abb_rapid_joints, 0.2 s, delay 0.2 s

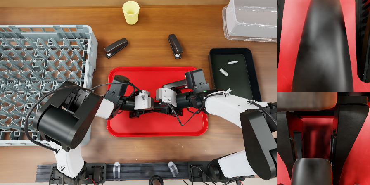R joints 15 98 37 -8 -47 -63, 248 -50 47, 2 78 -62, 100 -5 -2, 52. L joints -25 116 36 27 53 49, 245 -29 16, -4 -88 -46, -100 5 0, 29. Camera 64 30 785, 31 0 -95, -2 -100 0
T_ROB_R: MoveAbsJ [14.6,98.3,36.5,-7.6,-47.4,-62.7], vmax, fine, tool0;
T_ROB_R: g_MoveTo 51.9;
T_ROB_L: MoveAbsJ [-25.3,115.9,36.3,26.5,53.4,49.4], vmax, fine, tool0;
T_ROB_L: g_MoveTo 28.8;

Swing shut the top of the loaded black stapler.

T_ROB_R: MoveAbsJ [13.6,95.2,37.3,-11.9,-47.7,-64.4], vmax, fine, tool0;
T_ROB_R: g_MoveTo 51.8;
T_ROB_L: g_MoveTo 0.0;
